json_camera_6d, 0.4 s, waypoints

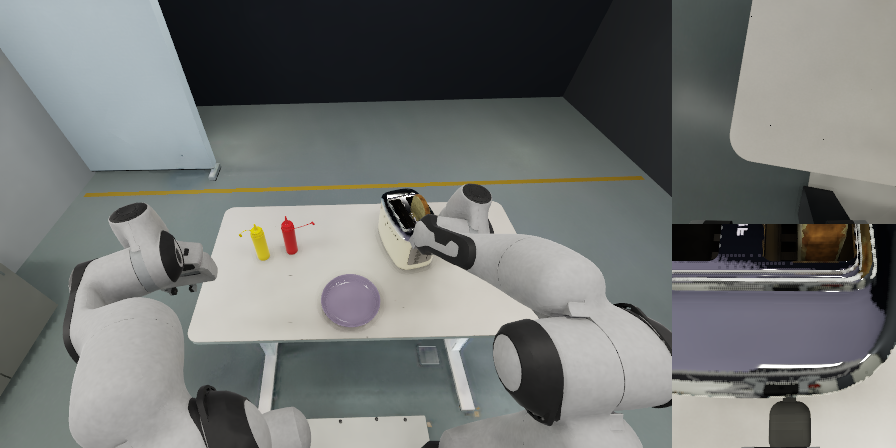R 317 62 997, -7 48 87, 96 -20 19, 0. L -398 169 819, 2 68 73, 98 -15 11, 35. Camera 961, -2 -68 -74
{"right": {"position": [0.317, 0.062, 0.997], "rotation": [-0.265, -0.853, 0.449, 0.962, -0.201, 0.185], "gripper": 0.000}, "left": {"position": [-0.398, 0.169, 0.819], "rotation": [-0.184, -0.714, 0.675, 0.983, -0.149, 0.109], "gripper": 0.035}}

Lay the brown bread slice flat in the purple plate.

{"right": {"position": [0.336, -0.046, 0.945], "rotation": [-0.256, -0.857, 0.447, 0.966, -0.206, 0.158], "gripper": 0.041}, "left": {"position": [-0.398, 0.170, 0.819], "rotation": [-0.172, -0.719, 0.673, 0.984, -0.148, 0.094], "gripper": 0.036}}
